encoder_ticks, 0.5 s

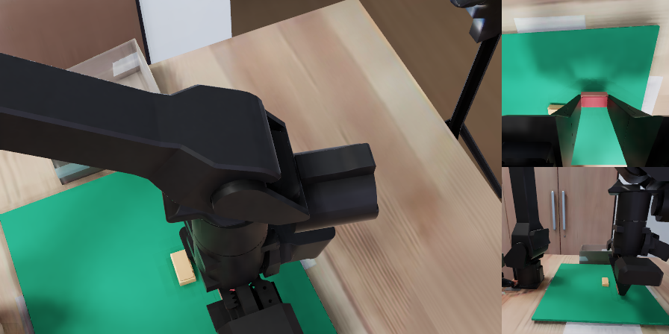R joints -12 89 53 -55 0 -10, 237 -50 36, -2 1 -100, -4 -100 -1, 27. Camera 153 -295 692, 20 47 -86, 92 -40 0
1909,3064,2649,1424,2044,1932,27

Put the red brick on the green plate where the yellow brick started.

1906,3083,2625,1465,2049,1926,20
